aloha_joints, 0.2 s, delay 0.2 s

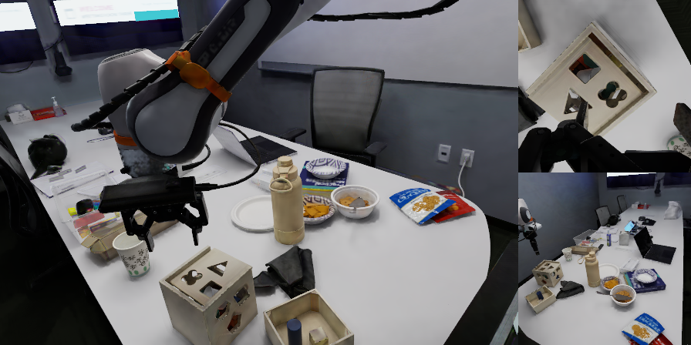R joints 19 27 16 -107 -13 134 76, 531 358 244, 2 0 -100, 57 82 1, 81. Camera 37 523 613, 71 -56 -43, -65 -75 -10
[0.337, 0.468, 0.282, -1.869, -0.218, 2.332, 1.332, 0.93]

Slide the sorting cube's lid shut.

[0.305, 0.438, 0.311, -1.894, -0.204, 2.309, 1.329, 1.00]
